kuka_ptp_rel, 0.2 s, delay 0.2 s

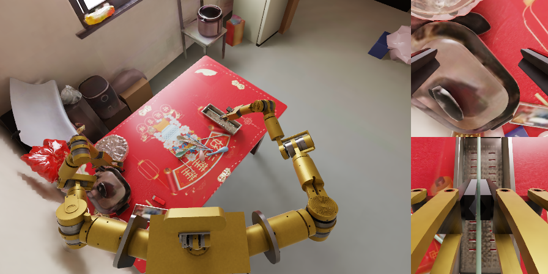R joints -26 71 66 -34 50 67 -39, 724 -156 74, 38 43 -82, 74 -67 0, 4. L joints 33 48 -64 -115 -77 136 -68, 353 491 124, 3 0 -100, 0 -100 0, 91. Camera -86 -33 1300, 48 0 -88, -3 -100 -1

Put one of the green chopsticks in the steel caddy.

R: PTP_REL {A1 -1.63, A2 0.41, A3 0.15, A4 1.10, A5 0.17, A6 -2.46, A7 -1.13}
R: GRIP(0.0)
